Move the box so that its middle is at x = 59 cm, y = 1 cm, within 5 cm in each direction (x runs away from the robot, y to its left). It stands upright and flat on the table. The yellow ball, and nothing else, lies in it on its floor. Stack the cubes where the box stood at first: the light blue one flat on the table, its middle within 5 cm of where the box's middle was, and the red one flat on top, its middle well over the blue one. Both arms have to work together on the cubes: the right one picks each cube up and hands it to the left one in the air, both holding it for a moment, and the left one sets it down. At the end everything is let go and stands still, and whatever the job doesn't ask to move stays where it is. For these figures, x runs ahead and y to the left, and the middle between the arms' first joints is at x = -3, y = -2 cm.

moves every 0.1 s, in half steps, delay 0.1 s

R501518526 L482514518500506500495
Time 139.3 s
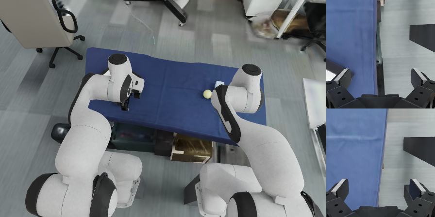C562 R583724360501600500488500401085e569638243 L458724373499600501485501401085e444639255

R501536550 L464528537500510500495
R502566591 L436550567500520500493
R502594621 L413572590498526500500
R501612647494500501500 L395588606496530501491
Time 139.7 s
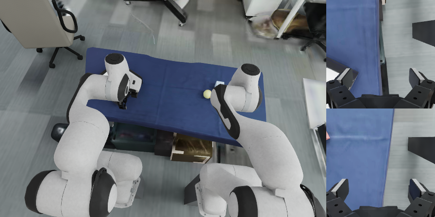C562 R584727366501600503488503401085e570636250 L454726378500600503480503402078e444638260

R501624661492500501500 L388594617494532503495
R500628669492500501500 L385598624492532503492
R498630672492500503500 L386598628493534505500
R498628674492500503500 L386598630495536505493
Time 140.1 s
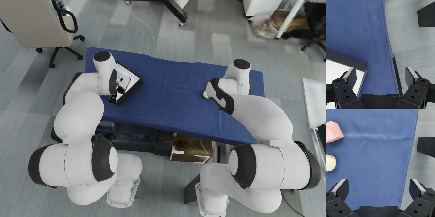C562 R585742387501600503489503401085e573632276 L439738392501600503466503406068e443633279

R498628674494502503500 L386598632495536505500
R496626672 L390596627494534503491
R496624668 L395596625496532501495
R496612652 L406588613496528501492
